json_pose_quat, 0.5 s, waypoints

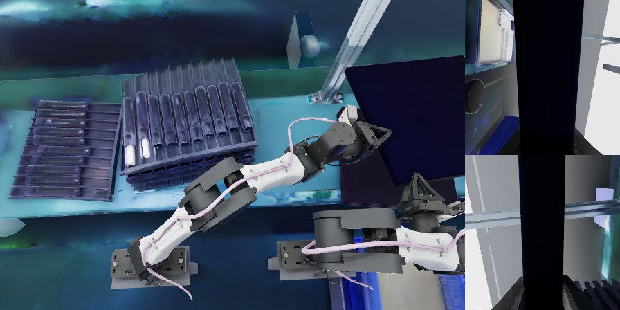R 147 -432 376, 99 -12 -12, -11 4 -99, 19. L 271 -393 364, 27 -96 -11, 12 -8 99, 20. Camera -31 5 1065, 35 -2 -93, -5 -100 0
{"right": {"position": [0.147, -0.432, 0.376], "rotation": [0.449, -0.488, 0.566, -0.490], "gripper": 0.019}, "left": {"position": [0.271, -0.393, 0.364], "rotation": [0.666, 0.731, 0.138, 0.058], "gripper": 0.020}}

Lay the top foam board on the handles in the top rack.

{"right": {"position": [0.111, -0.436, 0.384], "rotation": [0.409, -0.425, 0.596, -0.545], "gripper": 0.060}, "left": {"position": [0.265, -0.358, 0.374], "rotation": [0.696, 0.715, 0.062, 0.040], "gripper": 0.000}}
